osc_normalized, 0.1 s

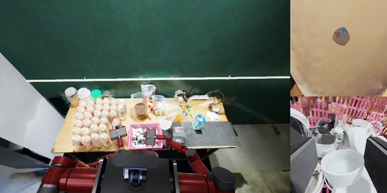R 421 15 57, 13 92 -38, 97 -4 24, 46. L 501 261 141, 92 36 -14, 36 -93 0, 75. Camera -64 -32 1269, 64 2 -77, 5 -100 1

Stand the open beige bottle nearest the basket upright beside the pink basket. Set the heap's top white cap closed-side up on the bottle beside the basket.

[-0.002, 0.003, -0.006, -0.008, -0.002, 0.004, 0.08, 0.000, 0.000, 0.000, 0.000, 0.000, 0.000, -0.66]
